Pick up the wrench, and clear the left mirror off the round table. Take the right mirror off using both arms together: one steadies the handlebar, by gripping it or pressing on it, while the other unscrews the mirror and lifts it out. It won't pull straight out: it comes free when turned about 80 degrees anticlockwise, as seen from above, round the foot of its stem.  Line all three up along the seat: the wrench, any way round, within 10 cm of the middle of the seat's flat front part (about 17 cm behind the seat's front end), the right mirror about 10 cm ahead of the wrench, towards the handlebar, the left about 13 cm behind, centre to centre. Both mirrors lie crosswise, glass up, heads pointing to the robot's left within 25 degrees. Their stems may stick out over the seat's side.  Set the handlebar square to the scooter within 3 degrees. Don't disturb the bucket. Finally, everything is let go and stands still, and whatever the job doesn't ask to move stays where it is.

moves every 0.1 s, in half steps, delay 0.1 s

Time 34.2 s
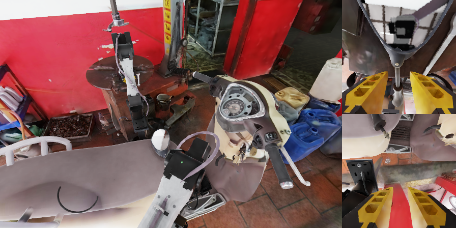C545 R520642304523596513590473535028 L418669512499600503590499544042

R506482513511500496500 L501520484
R506482513511500496500 L502520480494498497500
R506482513511500496500 L501518482
R506482513511500496500 L501518482
R506482513511500496500 L501518482
R506482513511500496500 L501518482
R506482513511500496500 L503518482
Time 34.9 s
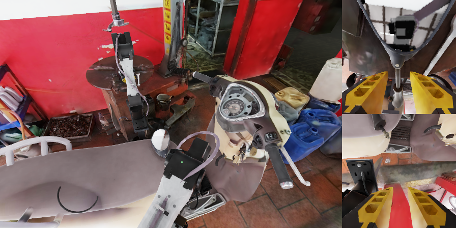C545 R520642304523596513590473535028 L417670511499600503589500545042

R506482513511502496500 L503512486
R506482511509502496500 L503506494
R506484511509502496500 L503504496
R506484511507502495500 L503504496
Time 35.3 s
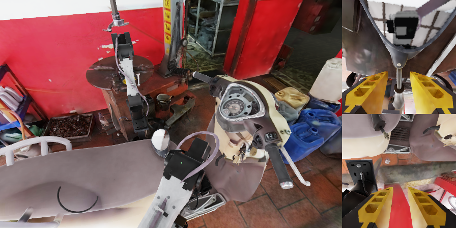C545 R520642304524596515589472535028 L417671510499600502589500545042

R506484511507500497500 L503504496
R504486509507502497500 L501504496
R504486509507502497500 L501504496
R504484509507502497500 L503504496
R504486509507502497500 L503504496
R504486509507500497500 L503504496
R504486511507500497500 L503504496
R504486511507500497500 L503504496
R504484509507502497500 L503504496500500500480
R504484509507502497500 L502502498500500500480
R504486509507502497500 L500500498500500500491
R504486511507500497500
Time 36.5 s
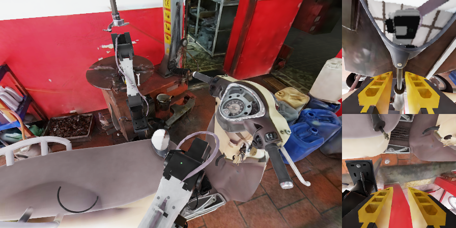C545 R520642304524596515589472535028 L417672510500600501589500545023

R504484509507500497500
R504486509507502497500
R504484509507502497500 L500498500500500500477
R504486509507502497500 L500498500500500500477
R504486511507500497500 L500498500500498500491
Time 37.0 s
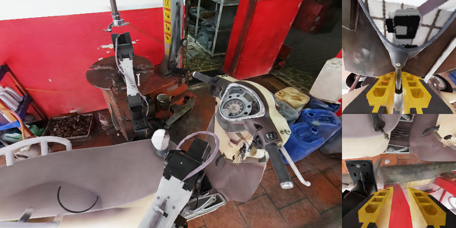C545 R520642304524596515589472535028 L418672510500600501589499545009

R504486509507500497500 L500498500500498500491
R504486509507502497500 L500498500500498500491
R504484509507502497500 L499484504
R504484509507502497500 L496468509
R504486509507500497500 L495454517
R504484511507500497500 L491442527506498503491
R504486509507500497500 L489434537509500504491
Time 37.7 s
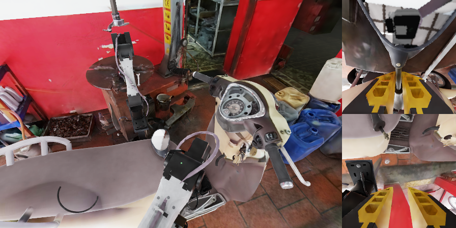C545 R520642304524596515589472535028 L418670507502600496589500546010

R504484509507502497500 L486428540513500505491
R504484509507502497500 L489442537513500505491
R504484509507502497500 L490458531511500504491
R504484509507500497500 L491468525509500504491
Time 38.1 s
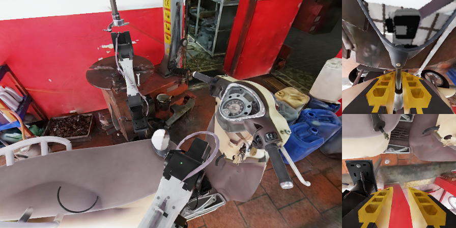C545 R520642304524596515589472535028 L418664510501600498589500546010

R504484509507500497500 L494470523509500504491
R504486509507500497500 L494472523509500504491
R504486509507502497500 L491472525511502504491
R504486509507502497500 L493472525511502504491
R504486509507502497500 L494472523511502504491
R504486509507502497500 L494472523511500504491
R504486509507502497500 L494472523511500504491
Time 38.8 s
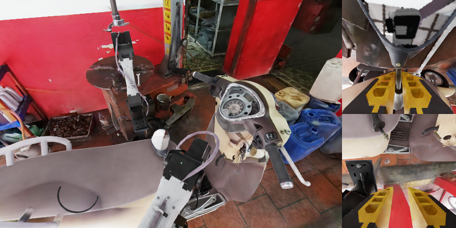C545 R520641305525596515589471535028 L418664510502600497589500546010

R503490507 L492472523509502504491
R503492505 L494472523511502504491
R503492505 L494472523511502504491
R503492505 L494472523511500504491
R503492505 L492472523511500504491
R503492505 L492472523511502504491
R503494505 L494472523509502504491
R501496504 L494472523511502504491
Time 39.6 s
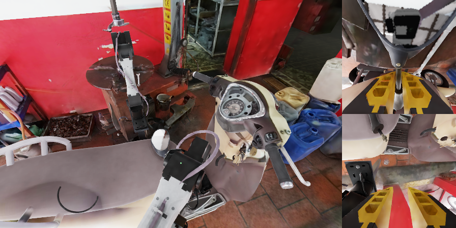C545 R521640305526595517589470534028 L418664510502600497589500546010

L493472525511500504491
L494472523511500504491
L501468518509508504491
L508466514509514504491
L529458497507530503491
L548450481505546505491
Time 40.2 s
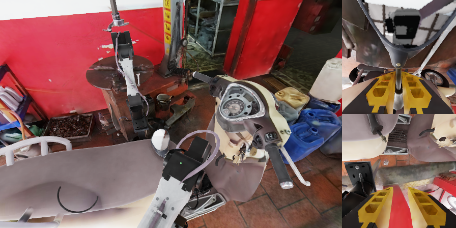C545 R521640305526595517589470533028 L418664510502600497590500544010

L579440460505570505491
L593430449507584503491
L599428442510594502491
L599436440508598502491
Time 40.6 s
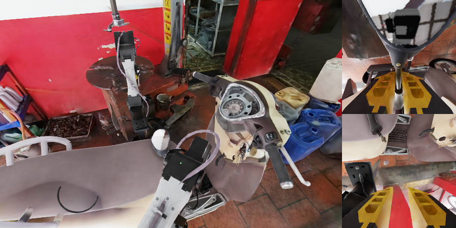C545 R521640305526595517589470533028 L433659500501600493600500509010

L596446437508600500491
L594454436507598497491
L590458434507598495491
L588462433509596496491
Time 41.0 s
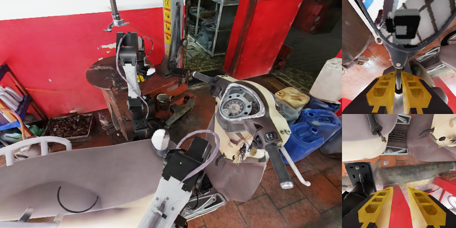C545 R521640305526595517589470533028 L449654488498600491592498460010

L587466429509598494491
L587468427508598491491
L582470424506596491491
L580472424506596489491
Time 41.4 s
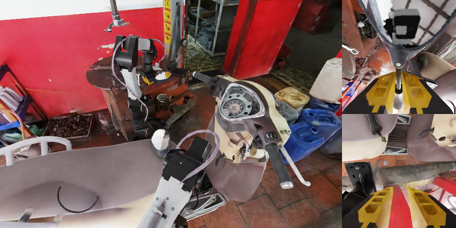C545 R521640305526595517589470533028 L463652476496600492561496421010

L574474421507594487491
L573474418505592485491
L568476413503592484491
L566476409501594484491
